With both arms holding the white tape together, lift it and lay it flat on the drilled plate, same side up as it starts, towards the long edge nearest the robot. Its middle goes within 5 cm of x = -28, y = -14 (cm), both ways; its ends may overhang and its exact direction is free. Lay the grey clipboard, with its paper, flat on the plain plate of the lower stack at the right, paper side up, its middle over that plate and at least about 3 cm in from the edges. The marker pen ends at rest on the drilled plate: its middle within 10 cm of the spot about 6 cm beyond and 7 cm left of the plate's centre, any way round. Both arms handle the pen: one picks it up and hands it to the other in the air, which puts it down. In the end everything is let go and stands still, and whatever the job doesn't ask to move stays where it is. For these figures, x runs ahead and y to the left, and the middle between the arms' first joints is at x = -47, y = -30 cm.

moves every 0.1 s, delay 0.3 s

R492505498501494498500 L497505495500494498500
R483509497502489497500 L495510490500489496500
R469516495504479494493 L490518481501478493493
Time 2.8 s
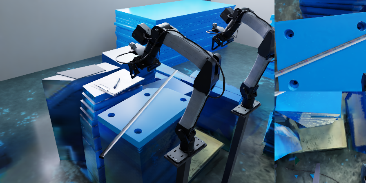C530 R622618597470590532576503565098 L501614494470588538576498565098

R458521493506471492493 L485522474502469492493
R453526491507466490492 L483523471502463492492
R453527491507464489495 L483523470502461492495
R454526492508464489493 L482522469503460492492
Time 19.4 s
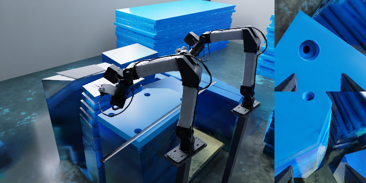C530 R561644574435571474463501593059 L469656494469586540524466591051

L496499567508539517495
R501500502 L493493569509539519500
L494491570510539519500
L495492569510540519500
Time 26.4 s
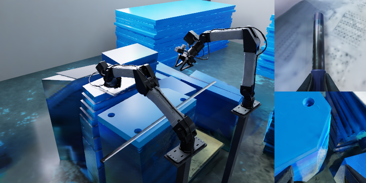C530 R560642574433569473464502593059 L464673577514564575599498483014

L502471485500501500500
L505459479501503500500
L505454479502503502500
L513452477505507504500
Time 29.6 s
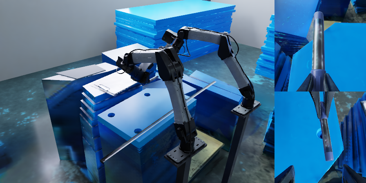C530 R535637563447569451431499572056 L513650545551566555575498434014

R495512491497497498500 L512488493503503498500
R496512491497497498500 L511488494504502499500
R496512491497498498500 L510488494504502499500
R497511493497498498500 L509490495503502499500
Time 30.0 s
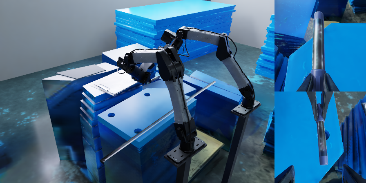C530 R534637562448569450430499571056 L515650544552566554574497432014

R499508495498499498500 L506494497
R499506498 L503499498
R500504499 L502501499
hold
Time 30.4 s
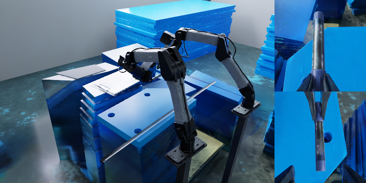C530 R533639560450569448428501570056 L517647543553564555573499431014

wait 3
R498504497
R496507494
R493511490500500500495
R493512489500501499495
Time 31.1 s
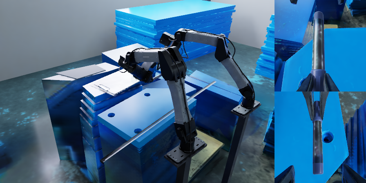C530 R532640560451569447428502569056 L517647543554563555572499431014

R494509490500502499494
R497502495
R498499497501502500493
R498497499501502500494
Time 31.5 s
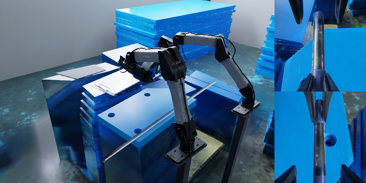C530 R530645556452568445427502568050 L517647543554563555572499431014

R497497498
R496499497
R496501497
R496502497502503500500
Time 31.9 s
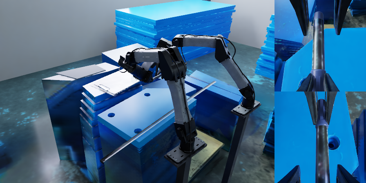C530 R529647554452568445427504568042 L518647543554563555572499431014

R497501499502503500500
R500498501502503499500
R501494503502502500500
R500493504502502501495
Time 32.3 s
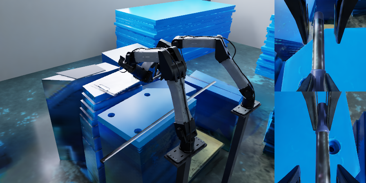C530 R527649552452568445427503568042 L518647543554563555572499431014

R500493504502502501495
R500493504502502501492
R500493504502502501492
R500492503502501502492
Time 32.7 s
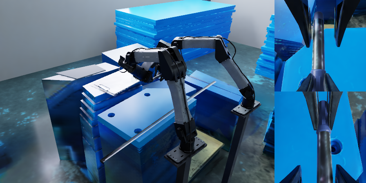C530 R527650551452568445427504568039 L518647543554563555572499431014

R500492502501501502492
R500492502501501502492
R501492501501500502492
R501493500500500501492
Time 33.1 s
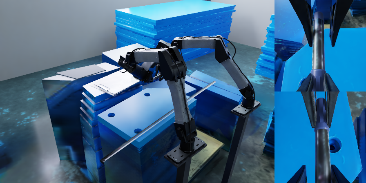C530 R527650552452569446428504569027 L518647543554563555572499431014

R501495500499500501492
R501497499499500501493 L498502499
R501497499499499501494 L497502500
R501497498499499501495 L498502500
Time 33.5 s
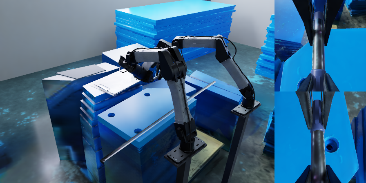C530 R527649552451570448428502570015 L518647543555563555572498430014

R501497498499499501495 L499502500
R501497498499499500506 L499502500
R501497498 L499502500
R500497498
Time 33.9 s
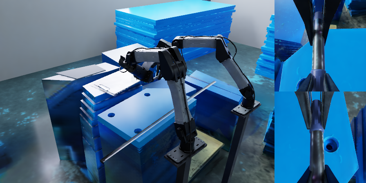C530 R527649552451570448428502570014 L518647543555563555572498430014

R499496499
R499496499
R499496499
R498496499
R498496499
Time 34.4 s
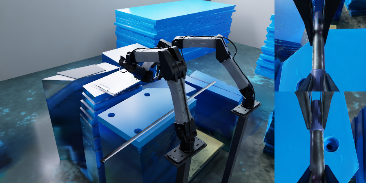C530 R527649552451570448428502570014 L519647543555563555572498430014

R498497499 L498501500
R498498500 L498502500
R499498499 L498502500
R499499499 L498502500
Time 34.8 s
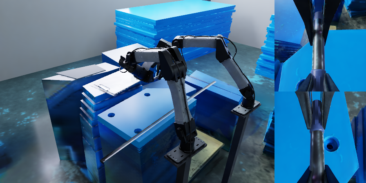C530 R527649552452570448428502569014 L519646543555563555572498430014

R499499499 L498503500
R499499499 L498503500
R499499498 L498503500
R499499498 L498502500499500501536
L499502500499500500536
R500505502 L501499501500500498519
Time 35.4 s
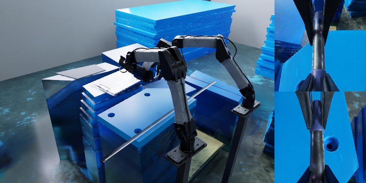C530 R527649553452570448428502569014 L519646543555562555572498430014

R501512506503503497500 L503497502502500497500
R501512507504503497500 L503497502502500497500
R502513506504503497500 L503497502502500497500
R503512505503502496500 L503497501502500497500
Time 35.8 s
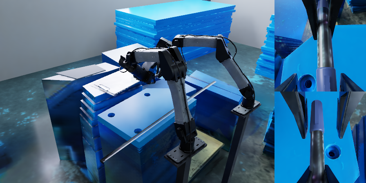C530 R527645551450566443426503568014 L518648542553566554572499431049

R503508503502502497500 L503497501501500497500
R501503502 L495491493
R502502500 L488483486
L463479486502493501496
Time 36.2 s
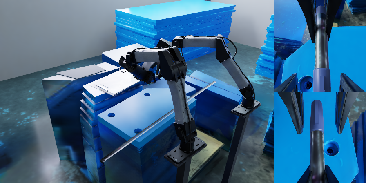C530 R527648552450568446427502569014 L518647543554565554572499430049

L443477492505487504500
R495499491500504501500 L433492504503478504492
R490502481500507501500 L432507514501471501492
R485509463499514498500 L433516521499466498492
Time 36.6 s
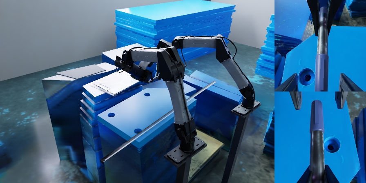C530 R527649552451569447428503570014 L511643539552563557576496435047

R481514448498520496500 L435524517495462492492
R479519443497525494500 L435531514492460488492
R479522446496529492500 L432535513492458487492
R478524453497532492500 L430535514492457489492
